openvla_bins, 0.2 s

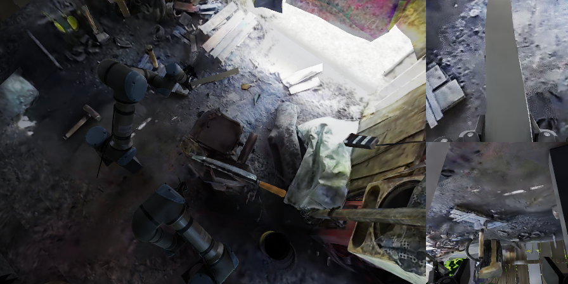R -238 232 1523, -31 -61 73, -93 34 -11, 79. L -158 -376 1749, 22 11 97, 57 79 -22, 47. Camera 1946, 0 -31 -95

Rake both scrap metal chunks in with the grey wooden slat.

128 128 128 128 128 128 230 149 116 167 141 142 130 24
